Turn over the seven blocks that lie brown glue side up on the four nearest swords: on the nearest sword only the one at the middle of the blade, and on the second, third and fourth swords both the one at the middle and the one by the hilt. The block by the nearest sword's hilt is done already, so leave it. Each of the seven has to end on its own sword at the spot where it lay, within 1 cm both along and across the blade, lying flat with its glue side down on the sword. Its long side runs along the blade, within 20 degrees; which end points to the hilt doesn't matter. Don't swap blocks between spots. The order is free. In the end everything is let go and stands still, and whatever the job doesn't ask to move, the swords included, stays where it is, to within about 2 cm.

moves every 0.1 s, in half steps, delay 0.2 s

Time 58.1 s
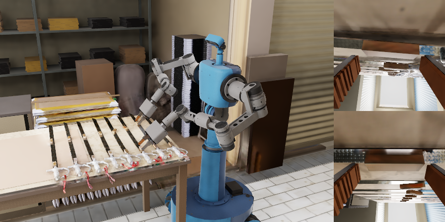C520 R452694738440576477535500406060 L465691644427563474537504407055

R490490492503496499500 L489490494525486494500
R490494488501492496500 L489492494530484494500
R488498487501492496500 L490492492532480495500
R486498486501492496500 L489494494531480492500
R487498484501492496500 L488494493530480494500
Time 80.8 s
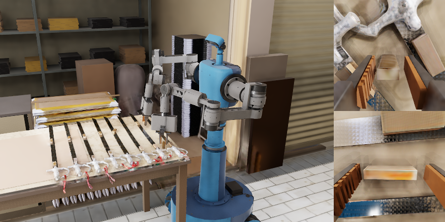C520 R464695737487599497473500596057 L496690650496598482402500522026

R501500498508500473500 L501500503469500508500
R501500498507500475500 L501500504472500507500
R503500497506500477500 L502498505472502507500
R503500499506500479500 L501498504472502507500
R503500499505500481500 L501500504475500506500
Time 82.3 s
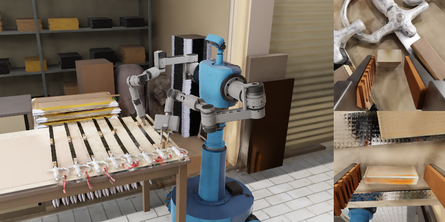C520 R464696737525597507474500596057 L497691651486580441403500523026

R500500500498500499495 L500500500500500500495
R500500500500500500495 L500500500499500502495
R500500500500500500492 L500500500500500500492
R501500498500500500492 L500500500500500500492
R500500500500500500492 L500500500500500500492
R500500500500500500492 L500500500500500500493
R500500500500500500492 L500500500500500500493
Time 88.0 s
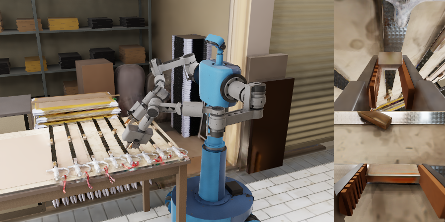C520 R437693721436573476464499593045 L450689635454581536413466465015

R496502499 L496502501
R496502499 L496502501504500499500
R497500497499500504500 L496502499
L496502499504498499500
R500504500 L496500501
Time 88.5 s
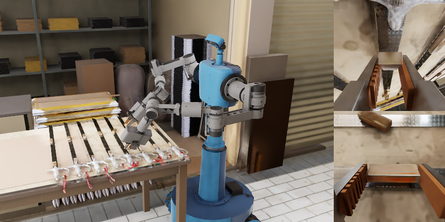C520 R436693721434571476464499593045 L448690635454580539413467463015

L496500501
R499502497 L497502501502500501500
R498504499 L498504499
R500504500 L498504499
R500504500 L500504500
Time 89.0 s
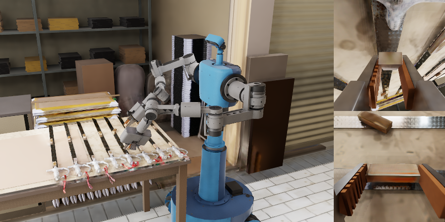C520 R436693721433570475464499593045 L447690635454579540413468462015

R500504500 L500504500
R500504500 L500504500
R500504500 L500504500
R500504500 L500506500
hold
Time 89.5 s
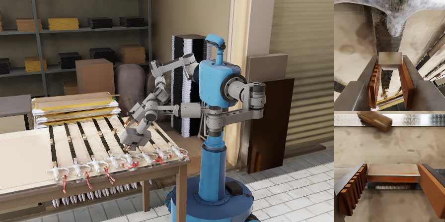C520 R436694721433570475464499593045 L447691635454579540413469462015

hold
hold
hold
R500502500499500502516 L500500500500500500514
R500502500499500502516 L500500500500500500511
R500500500500500500505
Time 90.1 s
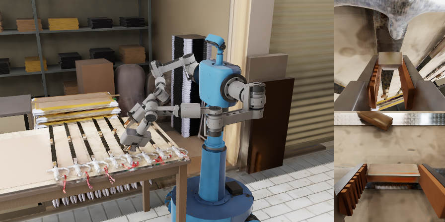C520 R436694721433570475464499593050 L447692635454579540413469462020

hold
hold
hold
R498492499 L500494500
R496482499 L500486500
R491482495500506500500 L502486501
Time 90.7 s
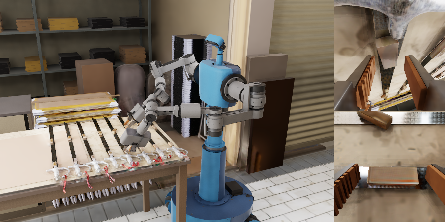C520 R436695721433570475465499593060 L447692635454579540413469462026

R486488491500510500500 L500486500
R484492486497510501500 L501486498
R482494485497512501500 L503486499
R482496485499514502500 L505488498498500499500
R481496482499512502500 L505488493
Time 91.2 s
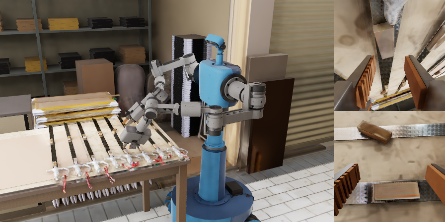C520 R432691718431569480472500596060 L447688636454579541413469462026

R482498481498512499500 L505490493497498497500
R481498482498514499500 L506490494
R483496483497514501500 L509490493496500499500
R483496483499512502500 L510490491494498498500
R483498483499512502500 L510490491
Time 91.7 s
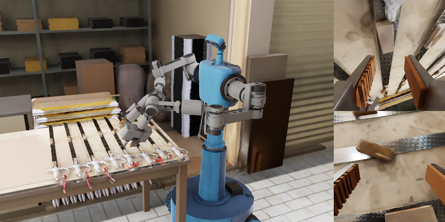C520 R427691715428569488484501599060 L449686634455580539413469462026

R485498484497512501500 L508490490496500499500
R488498487498508499500 L508490490494498498500
R490498488500508500500 L509490493
R491498490500508500500 L509490493496500499500
R495498490 L508490490495498496500
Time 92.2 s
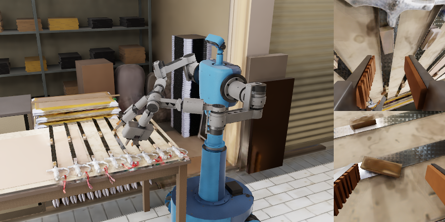C520 R422691711427568495495502600060 L451683632456583534413469462026

R496498494499504502500 L509490493495498496500
R495500496 L509490493
R496500494500502500500 L509490493496500499500
R497498497 L508490490494498498500
R498498495500502500500 L508490490
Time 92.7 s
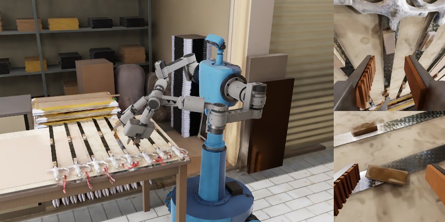C520 R421690710426567498499502600060 L454680630457585531412470462026

R497500497500504500500 L510490491496498499500
R498500495 L510492491494498498500
R497500497 L509492493494500498500
R497500497500502500500 L509490493495498496500
R497500497 L507490492
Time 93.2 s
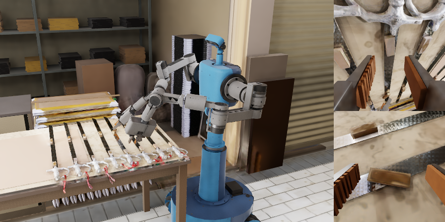C520 R420690709426568499501502600060 L456678628458587527413469463026

L504494495
R498500499498502499500 L506494496498500499500
L506494494496498499500
L505494493
R501500498 L504494495496500499500
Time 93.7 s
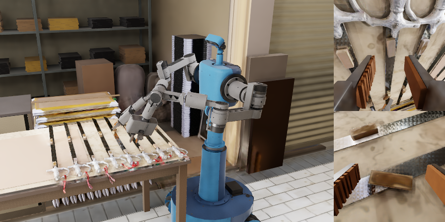C520 R419690709426568500502503600060 L458676627459588524412470462026

R499502497 L506494496
L506496496
R500502500 L503496497498498499500
L504496495
L503496497
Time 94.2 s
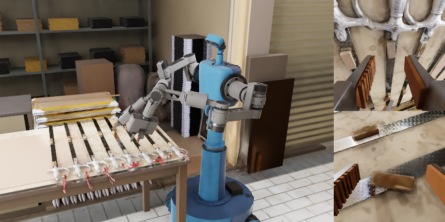C520 R419690708426568500503503600060 L459675625460589522412470462026

L503496497499500497500
R500502500 L503496497
L503498497
L503498497498500499500
R500502500 L503496497
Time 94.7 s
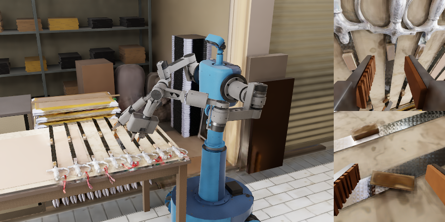C520 R419690708426568500503503600060 L460674624461590520412470462026

L503496499
R500502500 L503498499498500499500
L503498497
R500502500 L503496497498498499500
L503496497
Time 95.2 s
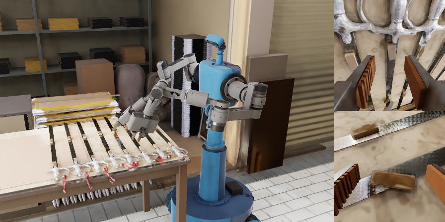C520 R419691708426568500503503600060 L460673624461590519412470463026

R500502500
hold
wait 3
R502502501503488497508
R502502501506474494508
R500504506506470494500
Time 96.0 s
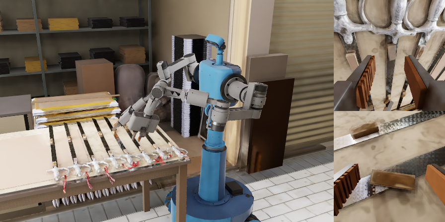C520 R419691708427568499501502600063 L461672623461590518412470462026

R501504504506470494500
R501504504506472494500
R501502504506474494500
R501502504506480496500
R499502502503484497500
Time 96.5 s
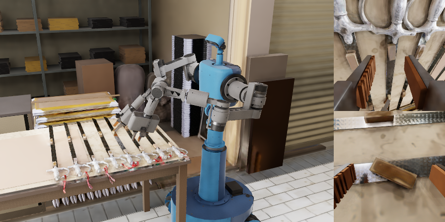C520 R420692708433573484473497596068 L461672623461590518412470462026

R499504502501490496500
R499504502
R500504500
R500504500
R500504500
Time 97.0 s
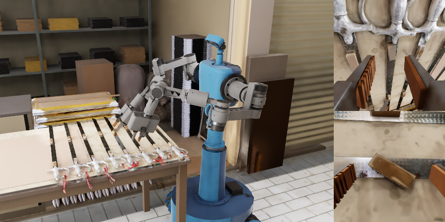C520 R420693708437575479464496593068 L461672623461590518412470462026

R500504500
R500504500
R500506500
R500506500
R500504500
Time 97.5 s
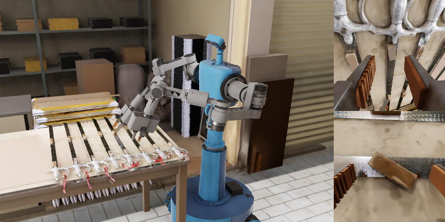C520 R420694708437575479464496593068 L461672623461590518412470462026

hold
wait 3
R500498500500498500495
R500494500500498500495
R499494502500502500495
R500494500
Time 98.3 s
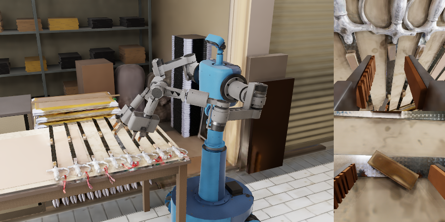C520 R420695708437575479463496593065 L461672623461590518412470462026

R498496499499508504500
R498498499496514505500
R501500498496520505500
R499498497496528505500
R499498496494530506500
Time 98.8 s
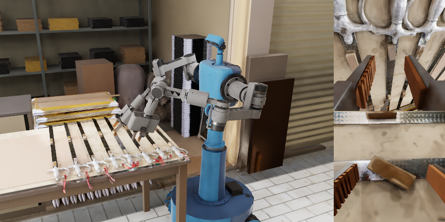C520 R420693709434573483472497596062 L461672623461590518412470462026

R499500496493530508500
R499502497495526507500
R502500494496522505500
R501502496497516503500
R502502494497508501500
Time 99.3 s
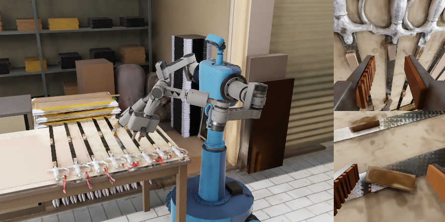C520 R419693709427568498499501600062 L461672623461590518412470462026

R501504498
R501504498
R500506500
R500504500
hold
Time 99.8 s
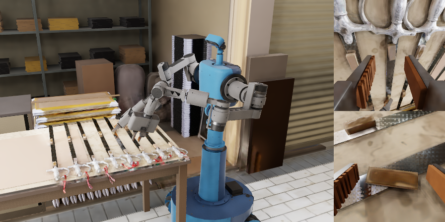C520 R419694708426568502505503600062 L461672623461590518412470462026

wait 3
R500500500500502500495
R500500500500502500495
R501500498500500500492
R500500500500500500492
R500500500500500500492
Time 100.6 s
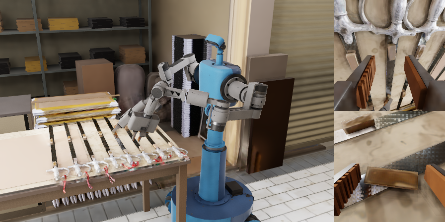C520 R419694708426568502506502600057 L461672623461590518412470462026

R500500500500500500492
R500500500500500500492
R500500500500500500492
R500502500500500500495
R500500500500500500495
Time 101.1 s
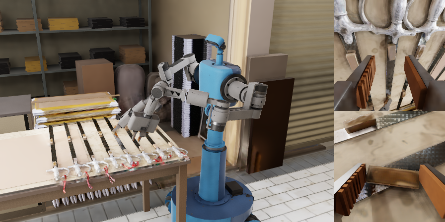C520 R419694708426568502505503600048 L461672623461590518412470462026

R504492501496506501506
R507484505491512501500
R512484509487518502500
R515486512482524502500
R517488512480528503500
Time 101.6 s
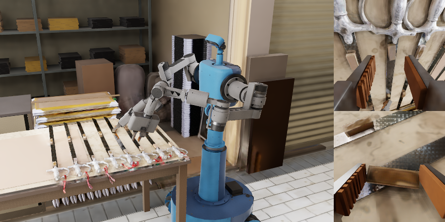C520 R420693709426567504512508599048 L461672623461590518412470462026

R519490513480528503500
R519490511478528501500
R519490513478530501500
R519490513478530503500
R519490511478528503500
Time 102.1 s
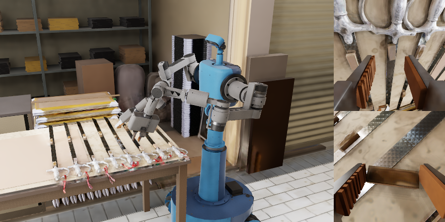C520 R425690712427567510537527589048 L461672623461590518412470462026

R519492513480528501500
R518494515480530501500
R519496511478530503500
R519496511478530503500
R519498511478528503500
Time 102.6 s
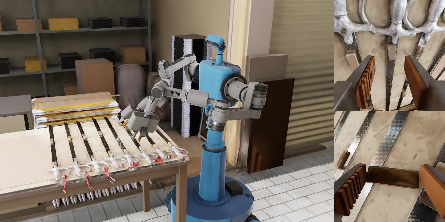C520 R430688716429569517559545567048 L461672623461590518412470462026

R519498513478528503500
R518500515478530501500
R519502513478530501500
R519502511478528503500
R519502513478528503500
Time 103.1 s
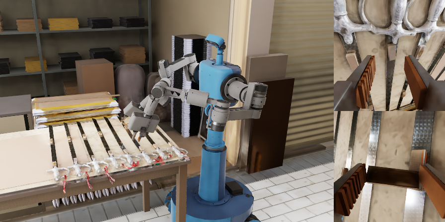C520 R435688719433572521573557537048 L461672623461590518412470462026

R519504513478530501500
R519504513478530501500
R519502513478530503500
R519502513478530503500
R519504513478528501500
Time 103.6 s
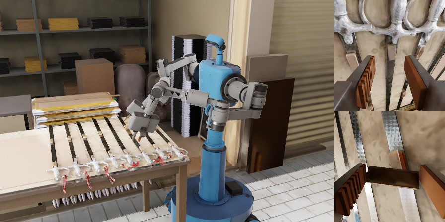C520 R441689722438575523578563502048 L461672623461590518412470462026

R519504513478528501500
R519502513480530501500
R519502513480530503500
R519504513478528503500
R518504515478528501500
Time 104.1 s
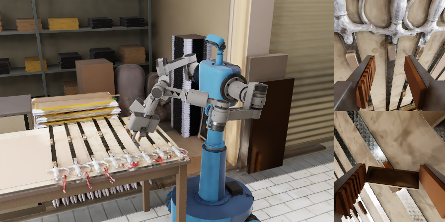C520 R446689725444579524572561467048 L461672623461590518412470462026

R519502513478530501500
R519502513478530503500
R519504513478530503500
R519504513478528501500
R517502512478528501500
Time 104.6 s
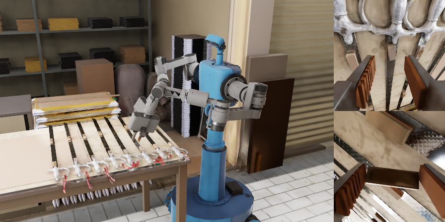C520 R452690728449583522556552436048 L461672623461590518412470462026

R516502514478530503500
R519504513478530503500
R517504512478528501500
R510502508489516500500
R508502507489514500500
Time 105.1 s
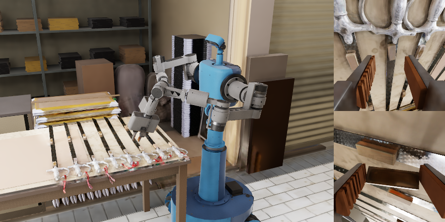C520 R457691731453587518534536413048 L461672623461590518412470462026

R512504509484520503500
R509502510489516502500
R510504508489514500500
R511504506487516500500
R507504505489514500500
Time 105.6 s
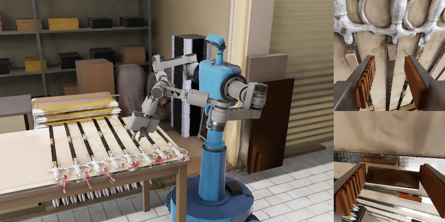C520 R459691733454588514519526405048 L461672623461590518412470462026

R506504506491512501500
R506504506491512501500
R505502504496508501500
R504502501496506501500
R505504504493508502500
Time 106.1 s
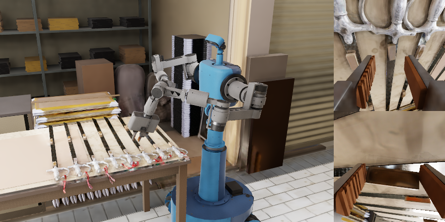C520 R462692735456589512507517402048 L461672623461590518412470462026

R505504504494508500500
R503502503496508501500
R504502501496506501500
R504504501496504501500
R503502503496506501500
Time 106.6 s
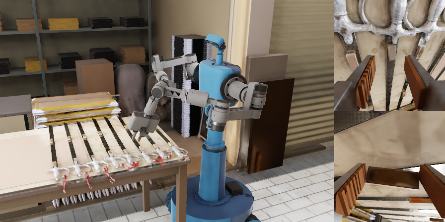C520 R463693735456589511500512401048 L461672623461590518412470462026

R503502503496506501500
R503502503496506501500
R502502501
R502504501498504499500
R502504501
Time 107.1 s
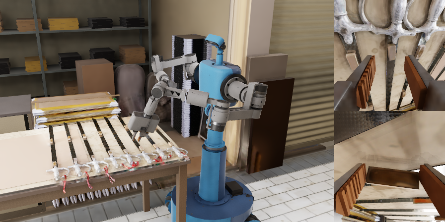C520 R464694736456589509495508400048 L461672623461590518412470462026

R500504500
R500504500
R500504500
R500504500
R500506500
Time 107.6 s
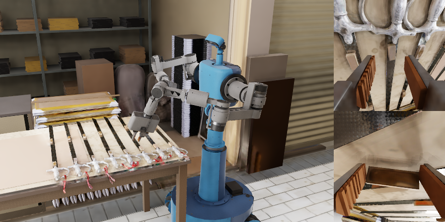C520 R464695736457590509494507400048 L461672623461590518412470462026

R500506500
hold
hold
hold
hold
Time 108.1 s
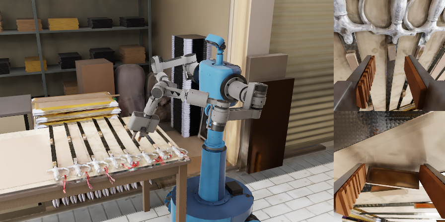C520 R464696736457590509494507400048 L461672623461590518412470462026

R500500500497500501514
R500500500497500501512
hold
hold
hold
hold
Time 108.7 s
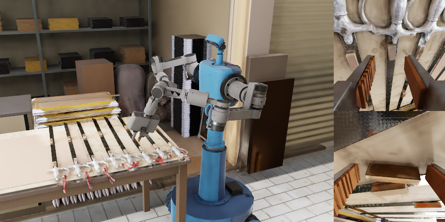C520 R464696736456589509494506400060 L461672623461590518412470462026

R499496502499500496500
R499490502500502489500
R498492499498502482500
R496496499496502475500
R496498501494502470500
R496498501493502468500
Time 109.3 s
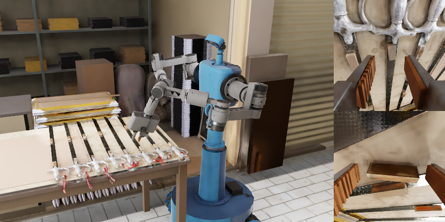C520 R465695736466594508494506400060 L461672623461590518412470462026

R496498501495504468500
R496498501496504471500
R498500499495502473500
R498500499495502473500
R498500499496502475500
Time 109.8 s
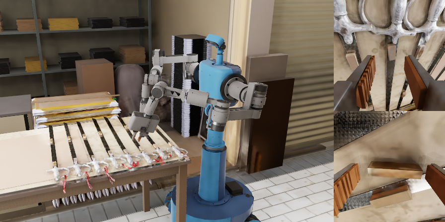C520 R463695737494600504493503400060 L461672623461590518412470462026

R498500499496502477500
R500500500496502475500
R500500500496502475500
R501500498496502477500
R498500499497502478500
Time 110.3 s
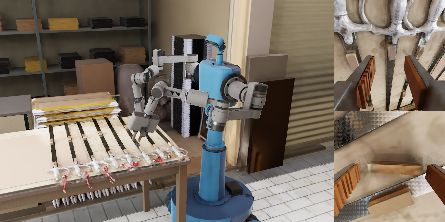C520 R463695737518598499493501400060 L461672623461590518412470462026

R501500498498502482500
R503502497498502487500
R501504498498500493500
R501504498
R500504500
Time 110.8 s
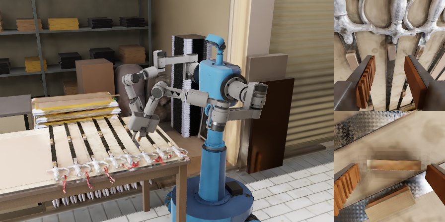C520 R462695737533594497491499400060 L461672623461590518412470462026

R502504501
R500504500
R500506500
hold
hold
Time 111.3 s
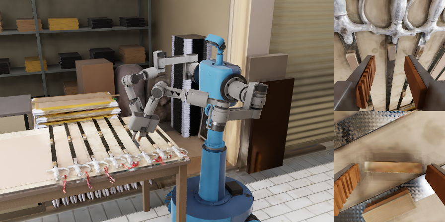C520 R462696736534594496491499400060 L461672623461590518412470462026

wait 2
R500500500501500498495
R500500500500500500495
R500500500500500500492
R497500503500500500492
R501500498500500500492
